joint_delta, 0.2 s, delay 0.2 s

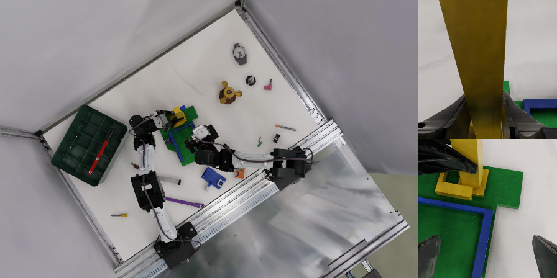R joints 52 99 52 9 45 29, 343 -46 105, 91 -1 -42, 0 -100 1, 85. L joints -19 144 95 34 82 14, 448 -27 87, -20 -98 -3, -98 20 0, 24. Camera 205 -15 1425, 6 -4 -100, -56 -83 0

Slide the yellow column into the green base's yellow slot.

L520492496452505525476
